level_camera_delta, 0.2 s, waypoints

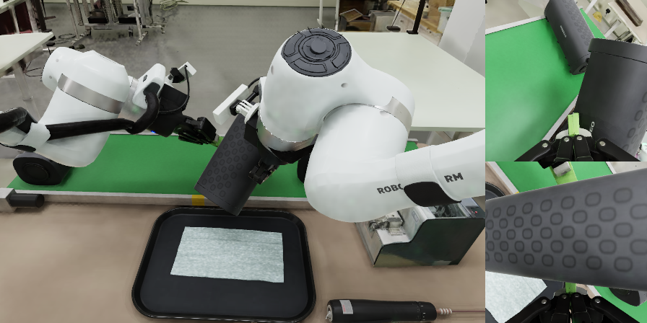R 57 410 499, -6 86 50, 61 -37 71, 0. L -44 402 580, 82 55 13, 50 -61 -61, 0. Camera 576, 1 62 79, 100 -1 0

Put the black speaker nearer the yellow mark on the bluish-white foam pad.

R489490474517504490501 L507496463513506487500
